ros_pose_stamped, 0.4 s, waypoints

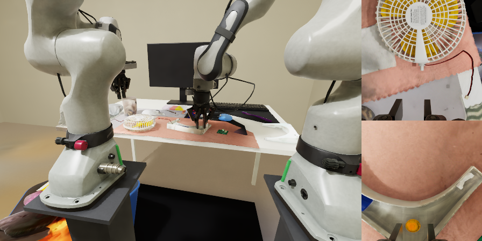R 371 8 36, 1 0 -100, 40 -92 0, 30. L 418 429 159, 2 -4 -100, -94 35 -3, 26. Camera -405 -28 333, 93 16 -33, 17 -99 0
right_pose: {position: {x: 0.3706, y: 0.0080, z: 0.0365}, orientation: {x: 0.979, y: 0.202, z: 0.003, w: 0.001}}
right_gripper: {position: 0.0305}
left_pose: {position: {x: 0.4179, y: 0.4293, z: 0.1588}, orientation: {x: 0.569, y: -0.822, z: 0.021, w: 0.003}}
left_gripper: {position: 0.0265}

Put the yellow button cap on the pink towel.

right_pose: {position: {x: 0.3700, y: 0.0116, z: 0.0290}, orientation: {x: 0.979, y: 0.202, z: -0.003, w: -0.002}}
left_pose: {position: {x: 0.4193, y: 0.4425, z: 0.1645}, orientation: {x: 0.575, y: -0.818, z: 0.001, w: 0.001}}
left_gripper: {position: 0.0262}
